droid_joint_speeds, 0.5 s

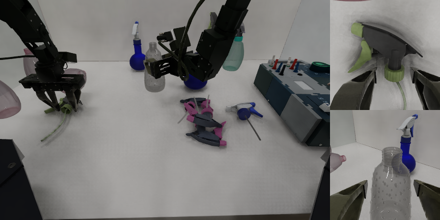R joints 39 40 33 -1 -66 -2, 422 30 111, 78 61 -13, 62 -79 1, 67. L joints 0 22 45 -6 22 4, 279 294 16, -1 0 -100, -2 -100 0, 46. Camera -116 -8 310, 80 1 -60, 1 -100 -1

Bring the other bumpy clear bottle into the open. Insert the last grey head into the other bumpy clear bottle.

[0.00, 0.00, 0.00, 0.00, 0.00, 0.00, 0.07, 0.00, 0.00, 0.00, 0.00, -0.01, 0.00, 0.40]
